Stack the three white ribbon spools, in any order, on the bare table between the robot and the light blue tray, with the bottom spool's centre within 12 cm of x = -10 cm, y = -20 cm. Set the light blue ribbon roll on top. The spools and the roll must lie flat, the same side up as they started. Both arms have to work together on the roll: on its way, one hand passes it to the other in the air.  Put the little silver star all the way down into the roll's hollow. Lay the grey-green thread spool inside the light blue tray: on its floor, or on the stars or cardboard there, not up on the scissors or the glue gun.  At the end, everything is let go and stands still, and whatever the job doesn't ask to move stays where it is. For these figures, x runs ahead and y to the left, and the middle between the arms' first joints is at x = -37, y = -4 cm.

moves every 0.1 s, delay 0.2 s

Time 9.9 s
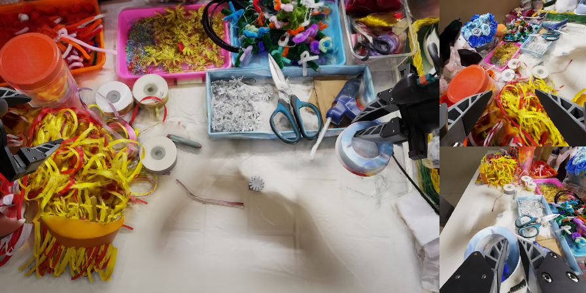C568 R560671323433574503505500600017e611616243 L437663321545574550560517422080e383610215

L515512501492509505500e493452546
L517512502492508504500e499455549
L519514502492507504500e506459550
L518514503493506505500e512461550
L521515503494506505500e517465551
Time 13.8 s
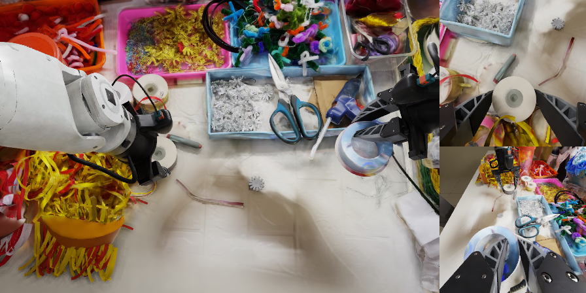C568 R560671323433574503505500600017e611616243 L477703322533594511530500405068e426572291

L499500500500500500486
L499485500
L499471500
L501465503
L501466502
L500479501
L500492501
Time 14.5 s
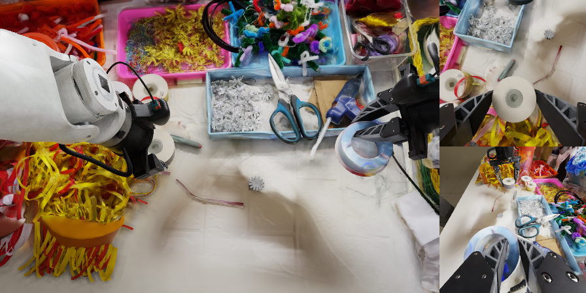C568 R560671323433574503505500600017e611616243 L476693322532594510530500405068e424566289

hold
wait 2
L507501498500502500490e505500502
L525503492501508501490e519500508
L550506482501516502490e538502515
L571509468501523502490e554504518
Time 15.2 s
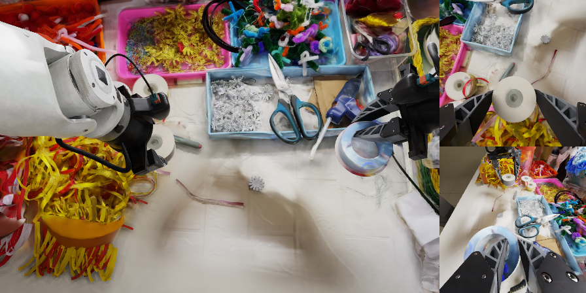C568 R560671323433574503505500600016e611616243 L480690321532594510526501403068e429563289

L582513452500527501490e565508516
L586516435499529500490e570512511
L580516424498528499490e569514504
L568514421497525498490e561515498
L550510432498520498490e547513495
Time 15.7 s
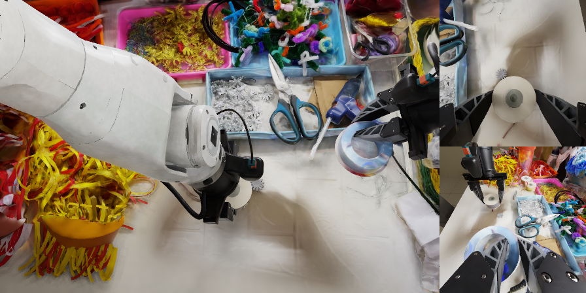C568 R560671323433574503505500600016e611616243 L514695298531595498485502401068e453565293

L530505454498513498490e529508495
L512502480499505499490e512503498
L503501496
L501500499
L501500498
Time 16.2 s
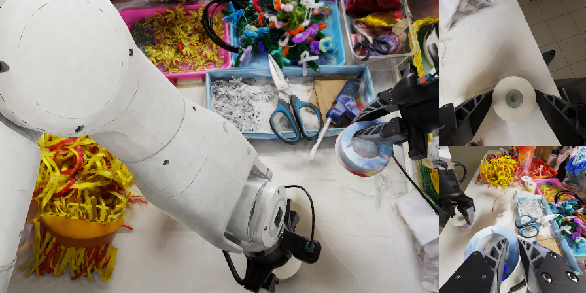C568 R560671323433574503505500600016e611616243 L530699275532594487462500407068e472570291

L501500498
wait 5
L501506500
L501512500
L499511501
L499507501
L499503502500500500514
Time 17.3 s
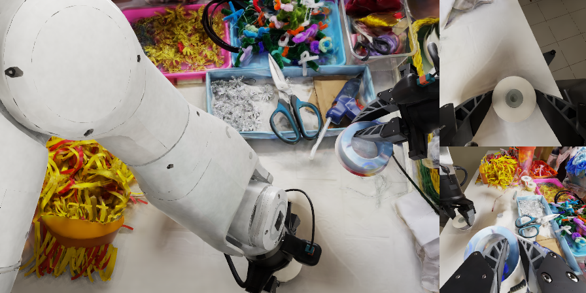C568 R560671323433574503505500600016e611616243 L531701274532594487462500407068e472572291

L499502501500501500511e496504502
L499501502500500500508
hold
hold
hold
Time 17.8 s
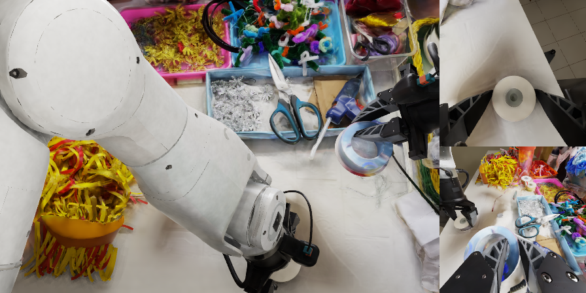C568 R560671323433574503505500600016e611616243 L530703274532594487462500408078e471572292

L500486501
L500473501
L501467502
L500468501
L500481501
L500494501
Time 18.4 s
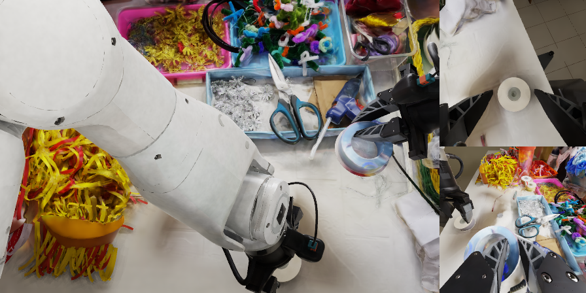C568 R560671323433574503505500600016e611616243 L530691274532594487462499407078e469566291

hold
hold
L497501509501498501500e498500500
L488503534502490504500e491501502
L474505567502480507500e480503505
L455506591502471508500e471505507
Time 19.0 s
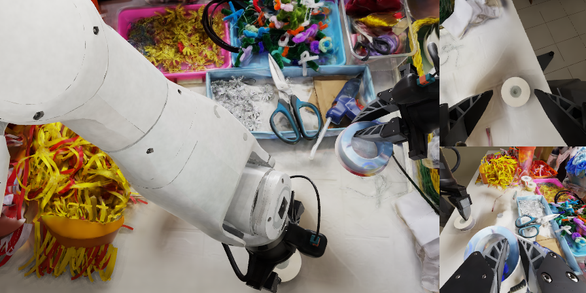C568 R560671323433574503505500600016e611616243 L529690277531594488465500406078e466563291

L435505603502465509500e464507506
L414503603501461510500e460509505
L400501594499458509500e459510503
L391500578497459508500e460511501
L393498559497462506500e463512499
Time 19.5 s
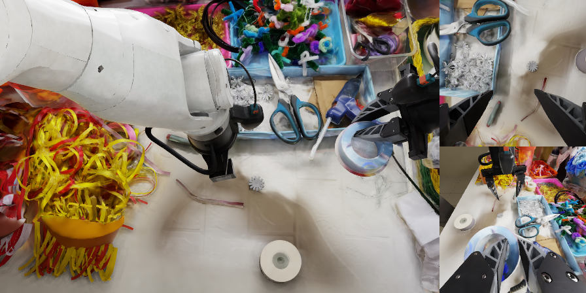C568 R560671323433574503505500600016e611616243 L495691329515599505531500405078e449566294

L405497541498468505500e467510497
L425497526498476503500e475508497
L454498513499485501500e486505498
L481499505500494501500e495502499
L496500501
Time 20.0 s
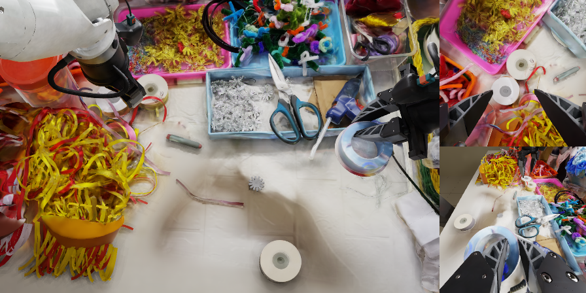C568 R560671323433574503505500600016e611616243 L456690350505600505572500430078e435571294

hold
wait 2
L500512501
L499524502
L500528500
L501525500
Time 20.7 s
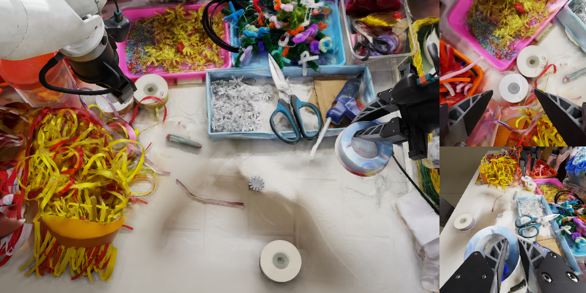C568 R560671323433574503505500600016e611616243 L453693351505600506574501433078e434573294

L501518500
L501513499
L501506501500500500476e508503502
L501502501500500500476e508500502
L499500501500501500486
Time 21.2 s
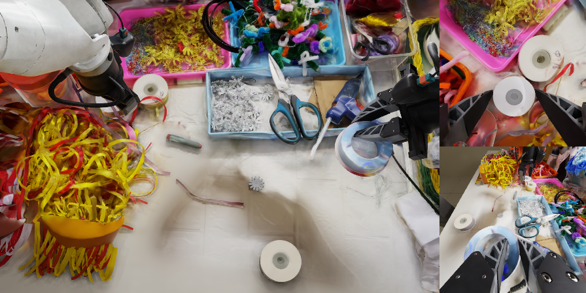C568 R560671323433574503505500600016e611616243 L453703351505600505574500433068e436580296

L499500500500500500487
L499500501500500500487
L500486500
L500472500
L500464502
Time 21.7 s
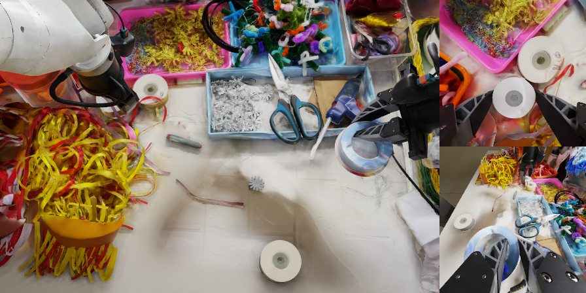C568 R560671323433574503505500600016e611616243 L453702351505600505574499433068e437579296

L499465502
L499479501
L499493501
hold
hold
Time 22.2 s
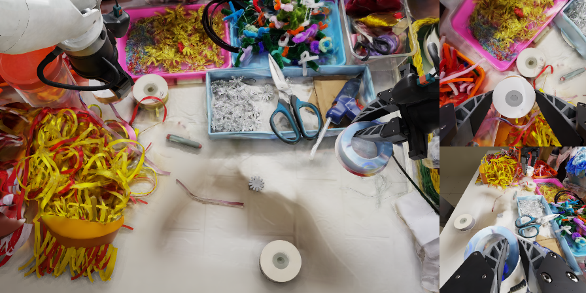C568 R560671323433574503505500600016e611616243 L453689351505600505574500433067e436570294

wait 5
L513500496500504500490e504499501
L547501482498515501490e516496502
L591500462496530500490e532493504
L621499437496543500490e544491503
L629496413497552500490e551490500
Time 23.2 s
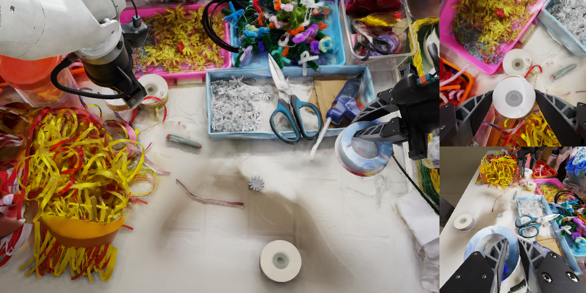C568 R560671323433574503505500600016e611616243 L464689345504600503563500422067e440569294

L624492392498556499490e554491496
L605489384500556498490e552492492
L580488387500551496490e546494490
L554489406500540496490e536496490
L529492440501525497490e522498493
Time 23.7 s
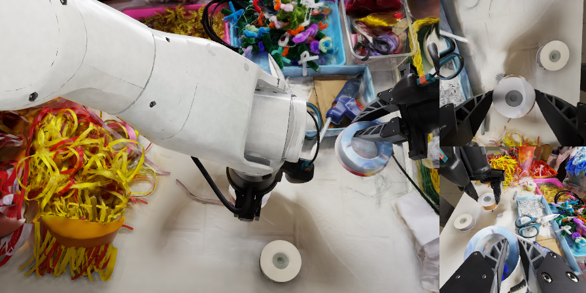C568 R560671323433574503505500600016e611616243 L520687295503600497474498403067e464565292

L511496476500510499490e509499497
L502499496
hold
hold
hold
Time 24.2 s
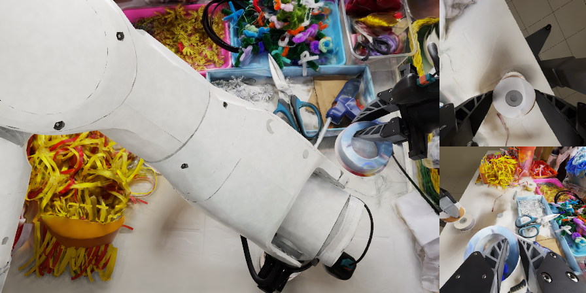C568 R560671323433574503505500600016e611616243 L530684274506600496446499416067e473565289

L500510500
L500521500
L500526498
L500525498
L500517499
L500510499
